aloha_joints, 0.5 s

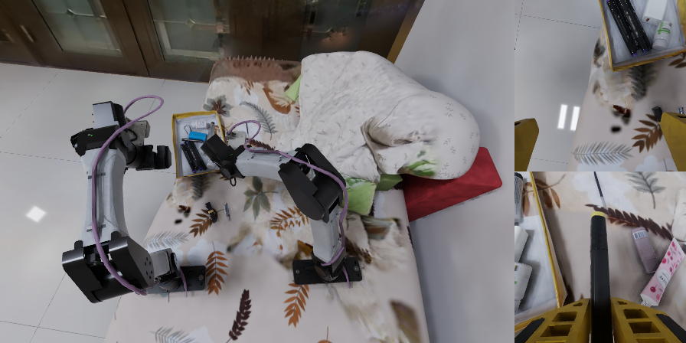R joints 46 109 72 -24 35 43, 371 21 93, 69 -12 -72, -12 -99 4, 14. L joints 13 71 73 -67 6 10, 276 275 234, 45 -1 -90, 2 -100 2, 94. Camera -179 -8 868, 54 -3 -84, -5 -100 0
[0.228, 1.234, 1.278, -1.164, 0.113, 0.182, 1.00, 0.808, 1.906, 1.251, -0.416, 0.619, 0.752, 0.15]

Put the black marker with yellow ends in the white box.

[0.228, 1.234, 1.278, -1.164, 0.113, 0.182, 1.00, 0.857, 2.187, 1.643, -0.353, 0.398, 0.444, 0.11]
